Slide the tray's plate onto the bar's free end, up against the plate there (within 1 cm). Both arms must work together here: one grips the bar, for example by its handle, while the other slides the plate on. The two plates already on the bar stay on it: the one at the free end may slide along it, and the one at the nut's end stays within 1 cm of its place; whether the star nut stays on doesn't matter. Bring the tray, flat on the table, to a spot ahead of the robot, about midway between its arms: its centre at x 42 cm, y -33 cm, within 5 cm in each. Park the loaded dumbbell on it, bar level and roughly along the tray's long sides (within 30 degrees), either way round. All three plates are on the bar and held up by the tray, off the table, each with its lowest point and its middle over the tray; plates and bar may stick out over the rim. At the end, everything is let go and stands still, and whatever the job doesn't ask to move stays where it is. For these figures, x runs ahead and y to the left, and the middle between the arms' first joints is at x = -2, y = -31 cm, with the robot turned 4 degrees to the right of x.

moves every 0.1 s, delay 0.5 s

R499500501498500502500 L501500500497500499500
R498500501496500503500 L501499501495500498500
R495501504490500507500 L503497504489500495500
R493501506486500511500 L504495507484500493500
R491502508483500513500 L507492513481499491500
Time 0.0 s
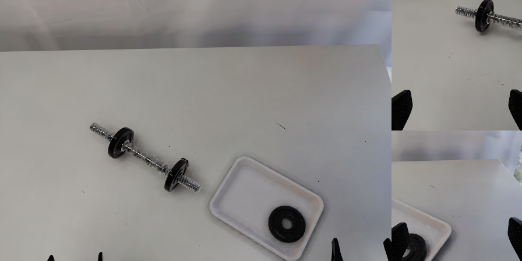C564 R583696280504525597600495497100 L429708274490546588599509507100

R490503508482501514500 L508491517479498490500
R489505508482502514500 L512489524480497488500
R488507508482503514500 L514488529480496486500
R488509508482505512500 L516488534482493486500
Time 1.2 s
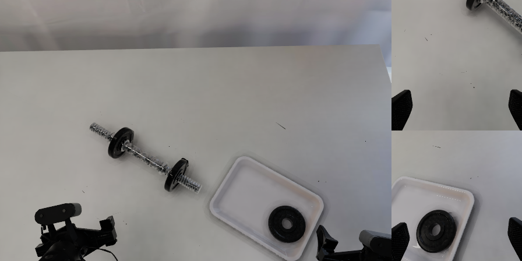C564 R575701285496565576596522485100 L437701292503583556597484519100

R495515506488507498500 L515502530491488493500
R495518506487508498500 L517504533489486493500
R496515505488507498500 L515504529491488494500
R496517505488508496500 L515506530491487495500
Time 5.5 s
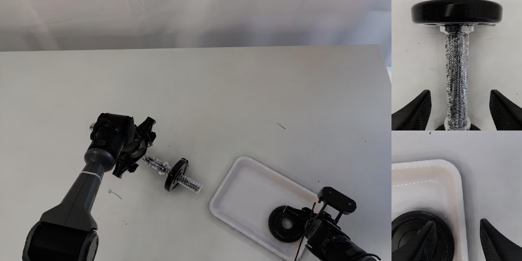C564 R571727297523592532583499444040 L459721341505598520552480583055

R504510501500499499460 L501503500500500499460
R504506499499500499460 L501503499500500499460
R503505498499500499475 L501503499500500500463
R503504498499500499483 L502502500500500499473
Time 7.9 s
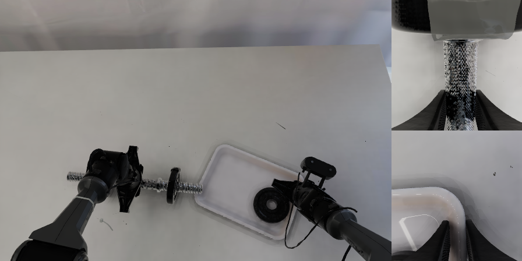C564 R564735320513591540591506458015 L454729320504599517508483598027

R485497516500493497490 L500502487502502499490
R484498516499493496490 L501500498504501498490
R478497519500493496490 L501500500503500499540
R473497522500492496490 L501500499502500499540
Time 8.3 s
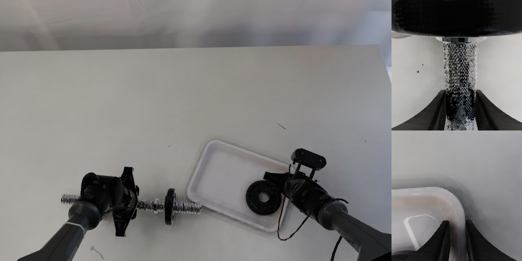C564 R559735326510590541592507462015 L453729306505599515509484598027

R468497525500491497490 L501500499501500499536
R465496526500491497490 L501500498501500499517
R475496517500492497490 L501500498
R476497515499493497490 L501492498501500499531
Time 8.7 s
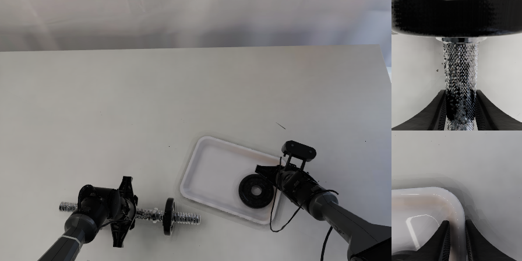C564 R554735330509590542594507466015 L453729303505599516510483598030

R474498515499493496490 L502484499501500499530
R480502511498494495490 L500471499501500499517
R488507503496496494490 L498460499
R497508498495497494490 L497461499
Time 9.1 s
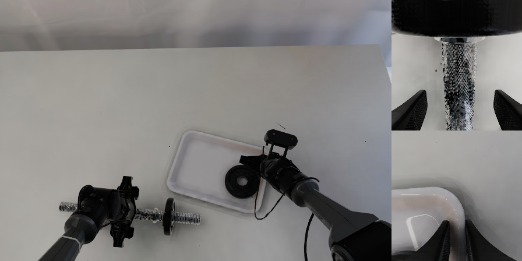C564 R543735339506590543596507472014 L453729304505598517510483598069

R504509494495497493490 L484467499499500500500
R509511491494498493490 L472472499498499501500
R509511490494498493490 L473480499
R509510491495497493524 L469487499499501501500
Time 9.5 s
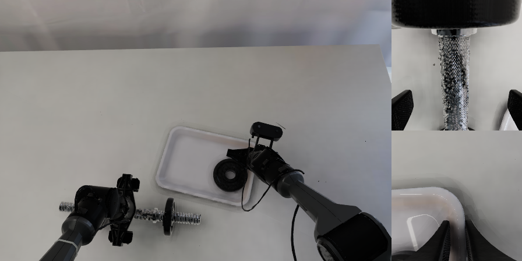C564 R536736344506590542596506474014 L454722304506598518511481598098

R509509491495497493524 L464493499499501501500
R508508491495498493518 L458495500499501501500
R505506494497498496500 L471497500
R504505496498498497500 L471498500499501501500
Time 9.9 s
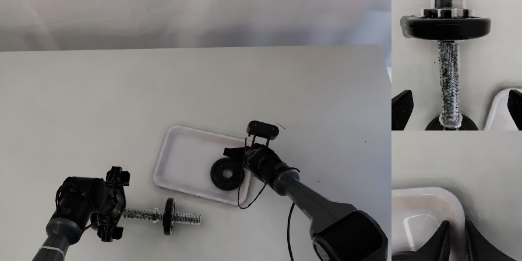C564 R535736344506591542596506474015 L449713304506598517509483598098

R503504496498498497500 L467499500
R503504496498499497500 L462500500498501501500
R503501496499497496500 L467500500497501500500
R503497496502495496500 L473500499
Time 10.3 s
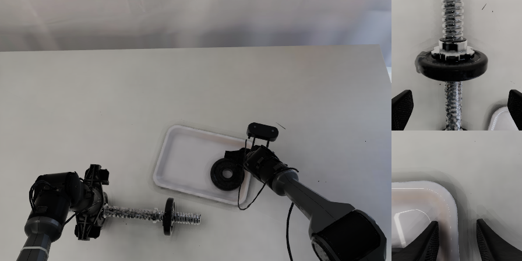C564 R537737342509592539597501475037 L435711304503599515509484598098

R503489497506490496500 L484500499
R502481497510486496500 L493501499
R501475497513482497500
R497472498515480497500
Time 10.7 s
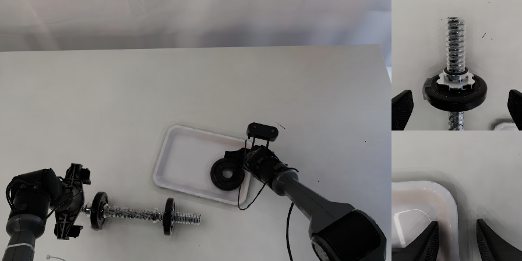C564 R537737342509592539597501476037 L424710304502599514510486599098

R493473496515478498540
R491476493514477498540
R489481487512476499540
R488485484511475499529
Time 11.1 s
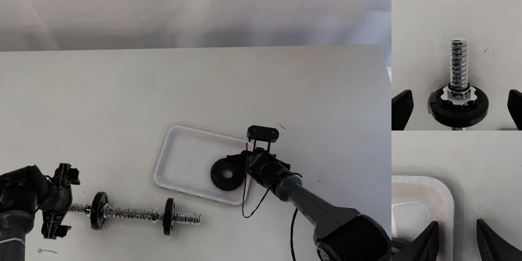C564 R538734341508588546599498487037 L420710304502599512510487599098

R487490481509475500516
R487493480508475500505
R488495479506475501500
R489496479505476502500
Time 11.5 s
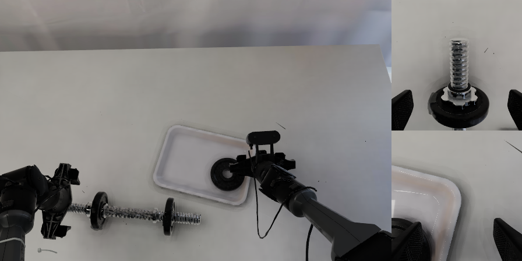C564 R537726339496580559599497511083 L420710304502599512511488599098

R491496485504482501500
R492496487503484502500
R493497488502485502500
R495497488501487503500
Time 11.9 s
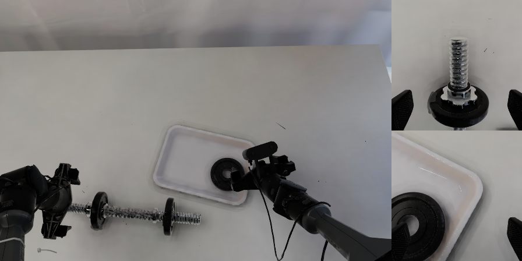C564 R533725333481576562594496533098 L420710304503599512510487599098

R496498489501489502500
R496498490501488502500
R496498491501487503500
R496498490501485503500
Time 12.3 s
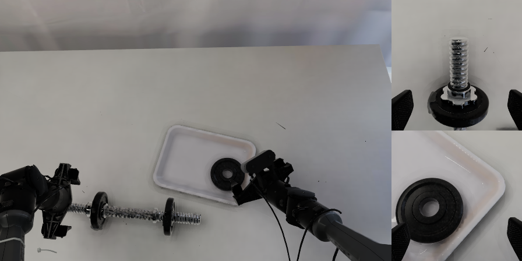C564 R530724328465573559584496554098 L420710304503599512510487599098

R497498491500486503500
R498499492500488502500
R499501494500492501500
R499501497499497501500
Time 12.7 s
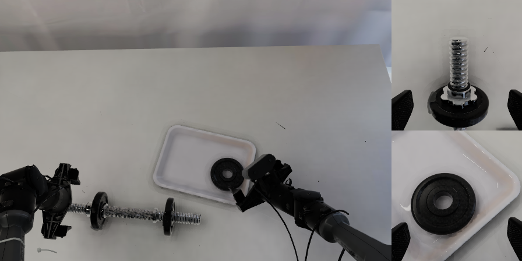C564 R529724325456571555577498564098 L420710304503599512510487599098

R500502499
R501502499
R501502499
R501502499
